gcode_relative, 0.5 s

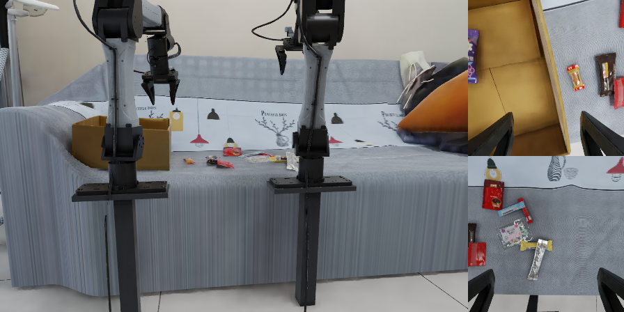R 272 -275 306, 46 -1 -89, 1 -100 2, 98. L 326 154 208, 27 -5 -96, -19 -98 0, 62. Camera -790 80 226, 97 -14 -18, -14 -99 0

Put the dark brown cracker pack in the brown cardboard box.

T2 G91 G1 X-15.3 Y-57.7 Z-14.2 A0.0 B-1.0 C2.2 S62.0
